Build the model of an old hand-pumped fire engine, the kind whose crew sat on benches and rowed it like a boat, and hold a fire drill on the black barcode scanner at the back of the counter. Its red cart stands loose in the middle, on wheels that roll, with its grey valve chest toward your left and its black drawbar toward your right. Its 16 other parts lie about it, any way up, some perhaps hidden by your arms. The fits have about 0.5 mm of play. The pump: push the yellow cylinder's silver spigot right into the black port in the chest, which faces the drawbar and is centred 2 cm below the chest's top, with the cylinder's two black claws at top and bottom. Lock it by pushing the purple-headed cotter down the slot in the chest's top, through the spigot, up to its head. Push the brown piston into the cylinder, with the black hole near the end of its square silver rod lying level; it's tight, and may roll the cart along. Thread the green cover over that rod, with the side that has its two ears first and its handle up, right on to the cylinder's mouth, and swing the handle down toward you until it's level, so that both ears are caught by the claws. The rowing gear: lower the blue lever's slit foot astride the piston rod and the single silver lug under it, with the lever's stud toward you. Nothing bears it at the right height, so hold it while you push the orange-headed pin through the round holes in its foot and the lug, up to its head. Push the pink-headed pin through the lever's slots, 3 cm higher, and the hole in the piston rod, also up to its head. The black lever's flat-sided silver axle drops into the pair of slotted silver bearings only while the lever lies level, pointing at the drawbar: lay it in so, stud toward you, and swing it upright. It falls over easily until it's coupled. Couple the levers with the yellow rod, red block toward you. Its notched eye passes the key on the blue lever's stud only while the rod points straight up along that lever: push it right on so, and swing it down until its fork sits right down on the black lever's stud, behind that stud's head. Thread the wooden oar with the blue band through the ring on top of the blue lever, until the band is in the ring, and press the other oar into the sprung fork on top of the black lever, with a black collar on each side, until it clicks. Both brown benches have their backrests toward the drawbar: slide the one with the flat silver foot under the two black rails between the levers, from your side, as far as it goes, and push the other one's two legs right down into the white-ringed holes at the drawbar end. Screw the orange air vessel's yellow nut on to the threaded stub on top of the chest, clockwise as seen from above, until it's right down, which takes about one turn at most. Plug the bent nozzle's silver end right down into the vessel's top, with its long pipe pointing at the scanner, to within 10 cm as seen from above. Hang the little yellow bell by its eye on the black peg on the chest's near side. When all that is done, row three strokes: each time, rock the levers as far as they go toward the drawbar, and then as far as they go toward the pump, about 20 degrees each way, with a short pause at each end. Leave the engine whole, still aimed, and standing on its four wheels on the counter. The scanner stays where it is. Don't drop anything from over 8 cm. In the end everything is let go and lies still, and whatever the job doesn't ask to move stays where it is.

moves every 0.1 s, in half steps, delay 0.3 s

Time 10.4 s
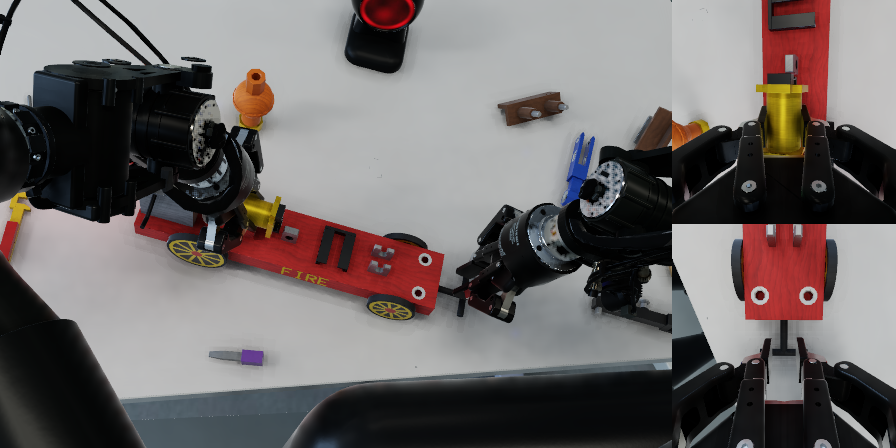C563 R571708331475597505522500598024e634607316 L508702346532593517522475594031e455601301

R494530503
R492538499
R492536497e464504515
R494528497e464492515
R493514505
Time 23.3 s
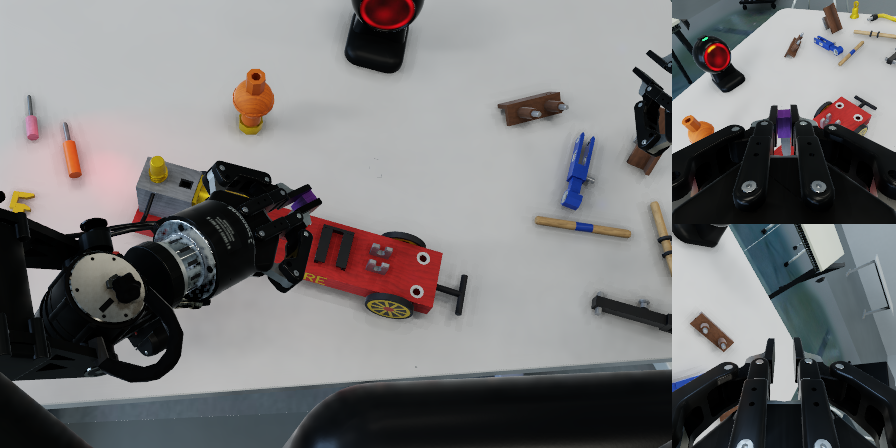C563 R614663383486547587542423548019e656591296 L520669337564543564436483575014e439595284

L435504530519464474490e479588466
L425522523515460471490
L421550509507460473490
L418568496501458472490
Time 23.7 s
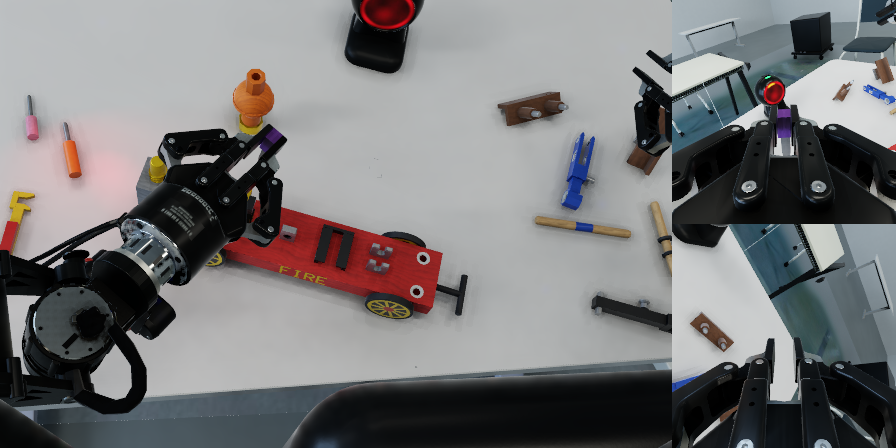C563 R614663383486547587542423548019e656591296 L509660348553516583419482556014e436605279

L429582487496464480490
L448588479493472485490
L473574485495484491490
L491566489496494496490
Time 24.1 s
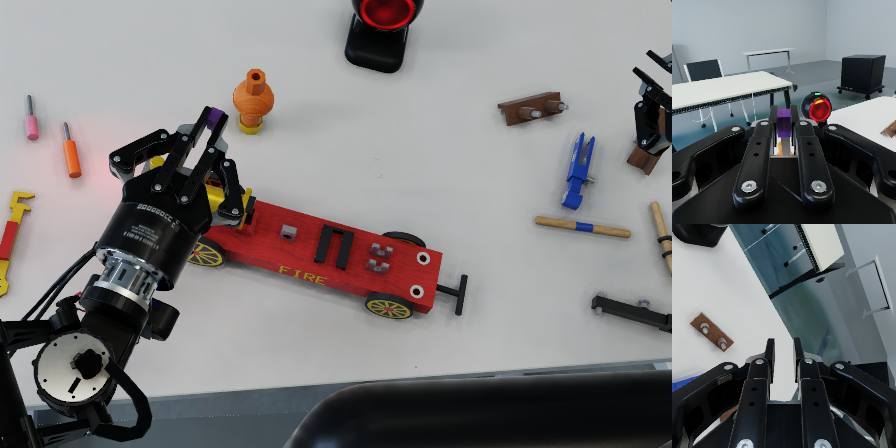C563 R614663383486547587542423548019e656591296 L495665352531499595405494531014e434627265

L498536496e516530481
L500514498e508516481
L498506496
L500506496
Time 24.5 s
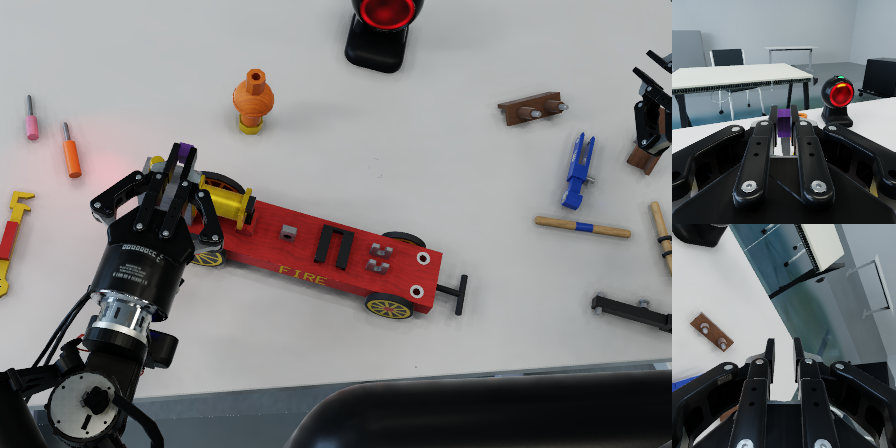C563 R614663383486547587542423548019e656591296 L490677350522499598402499522014e437638258

hold
hold
hold
hold
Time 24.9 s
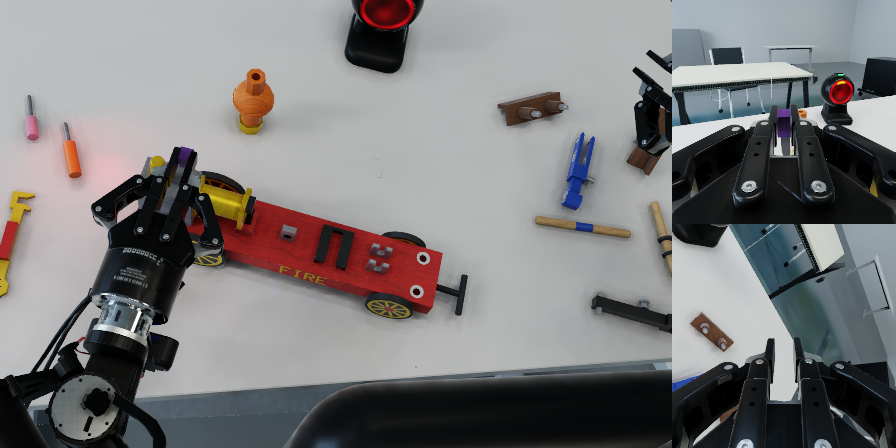C563 R614663383486547587542423548019e656591296 L490678350522500598402500522014e438640256

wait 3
L500500502498500502490
hold
L500496502498502502490e502506474
L500498502e505512468
L499510494
L502508498
L498502504
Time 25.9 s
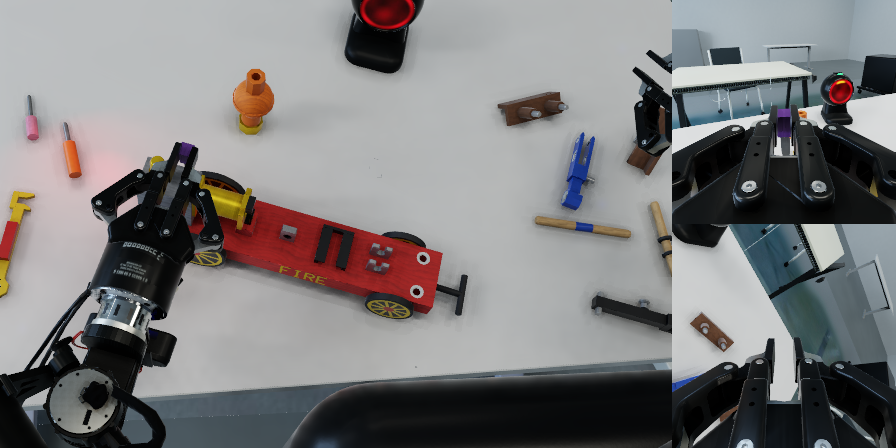C563 R614663383486547587542423548019e656591296 L490677350523500597403498523014e438641255

L498504504e513522467
L500502502e516524461
L496512496
L498512498
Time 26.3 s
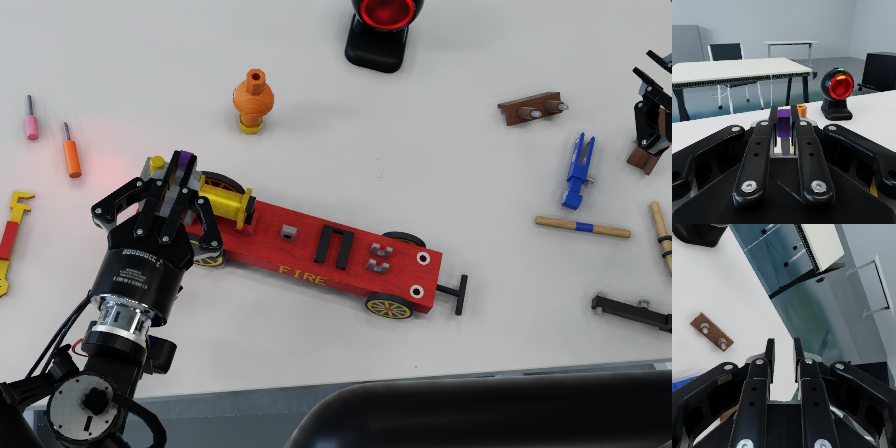C563 R614663383486547587542423548019e656591296 L490679350523501597403499523014e439642253

L496508502
L496510500e514518475
L496516500e517520471
L496522498
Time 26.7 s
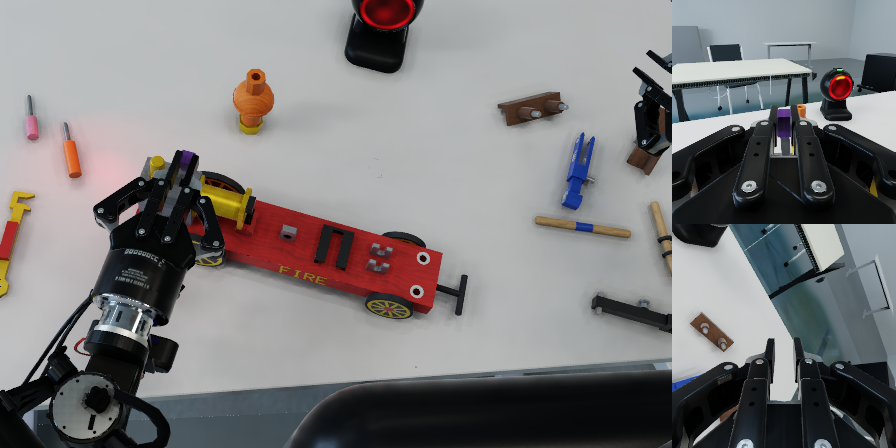C563 R614663383486547587542423548019e656591296 L490680350523501597403499523014e441645249

L494524497
L500500500500500500490
hold
L498504500
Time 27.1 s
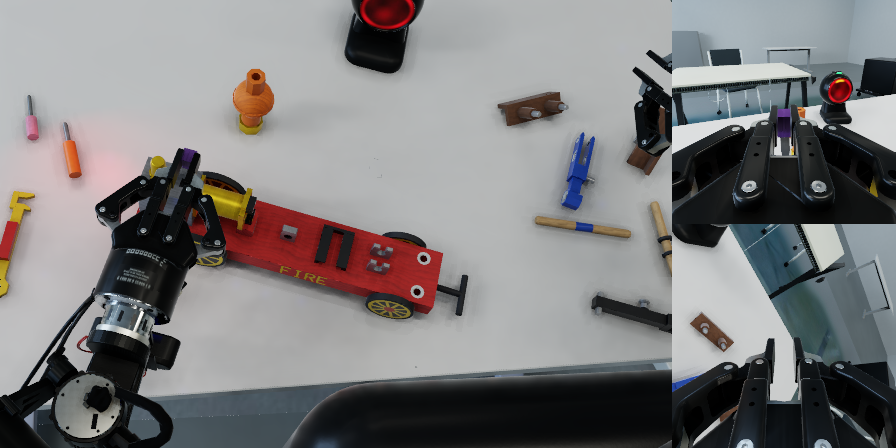C563 R614663383486547587542423548019e656591296 L491680350523499597403499523014e443647247

L496504500
L494504499
L494504499e498498500
L494504499e498498500
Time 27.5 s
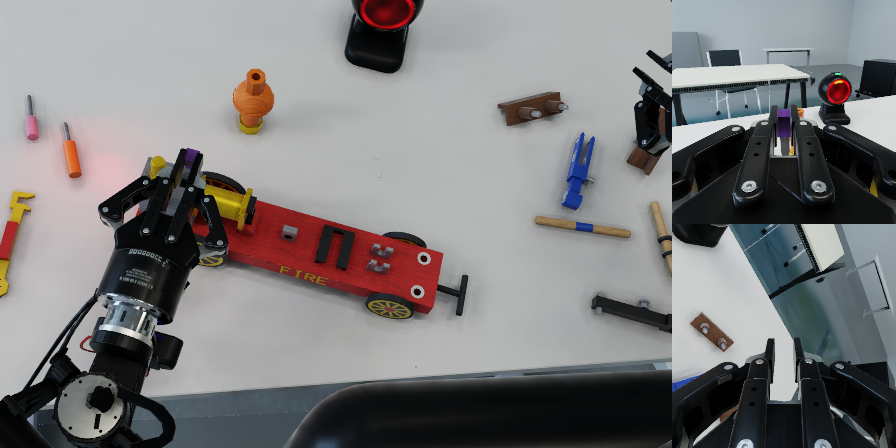C563 R614663383486547587542423548019e656591296 L491680350523498597403500523014e443647247

L496504500
L496502502
L496502500
hold
hold
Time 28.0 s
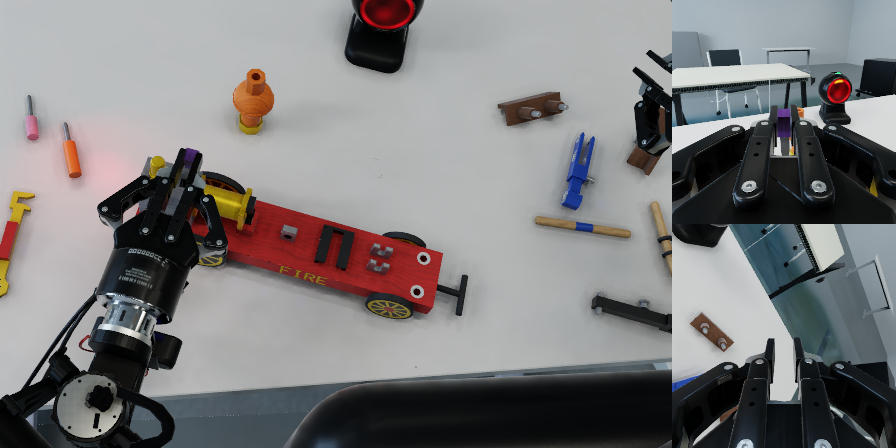C563 R614663383486547587542423548019e656591296 L491680350523499597403499523014e443647247

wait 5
L500502498496500502490
L498502498494500501490
L498502498494500503490
L498502500494500503490e502502484
L498502500494500503490e504504482
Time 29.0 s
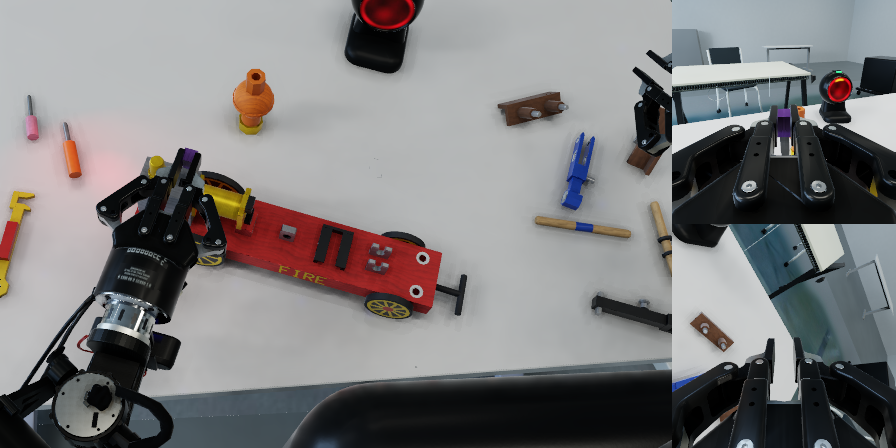C563 R614663383486547587542423548019e656591296 L491680350523500597403499523014e443647247

L498502496
L502502496494500501490
L502502498494500503490
L500502498494500503490
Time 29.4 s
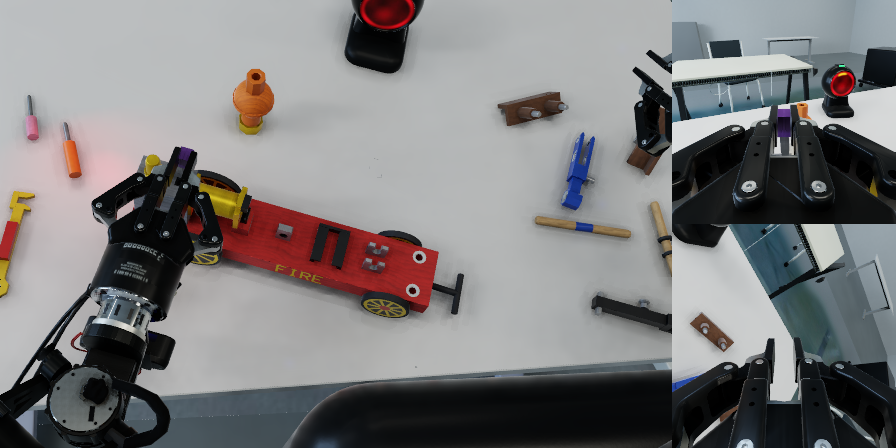C563 R614663383486547587542423548019e656591296 L490680350522504597403498523014e442646245

L498502498494500503490
L498502498494500503490e499498488
L498502500494500503490e501500488
L498502498494500501490
